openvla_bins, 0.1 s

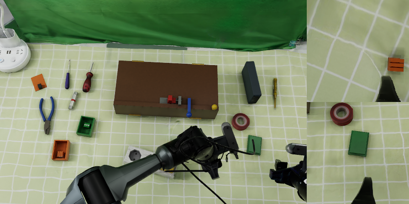R 355 163 860, 4 -18 98, 100 6 -3, 58. L 172 165 981, 32 32 89, 28 87 -41, 39. Camera 1027, 0 -42 -91

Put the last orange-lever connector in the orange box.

128 128 128 128 128 128 153 130 130 135 128 128 128 99
